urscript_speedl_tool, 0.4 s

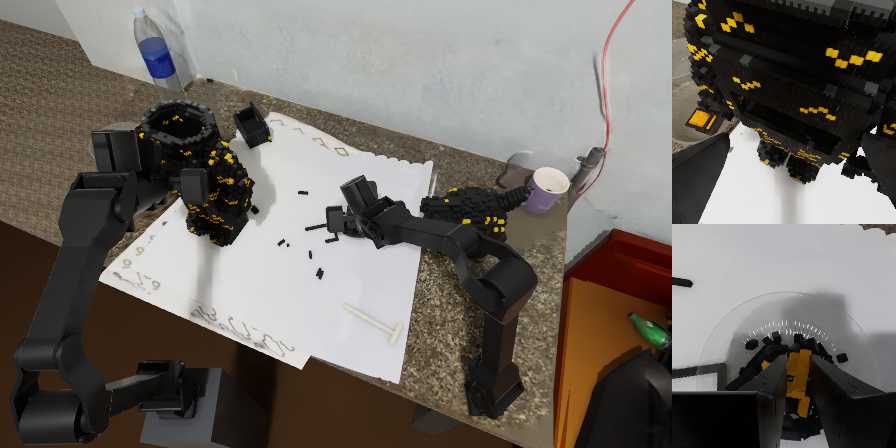R 71 782 561, -7 71 70, 99 0 10, 12. L -321 571 485, -2 64 77, 100 1 1, 86. Camera 861, 1 83 56, 100 -1 0

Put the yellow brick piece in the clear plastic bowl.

speedl(in_tool([-0.007, -0.002, 0.008, 0.00, 0.00, 0.00]), a=5) # right
rq_move(242) # right
speedl(in_tool([0.000, 0.000, 0.000, 0.00, 0.00, 0.00]), a=5) # left
rq_move(0) # left
